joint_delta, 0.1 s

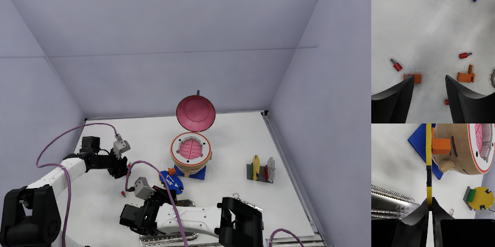R joints 74 112 83 -50 61 22, 231 5 135, 86 -14 -50, 32 -61 72, 5. L joints 2 97 62 -28 42 42, 369 220 93, 35 -66 -66, -80 -57 15, 49. Camera -46 -53 878, 65 -1 -76, -4 -100 -2

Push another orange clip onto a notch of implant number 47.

R500505514513498484495 L516515477549450575501
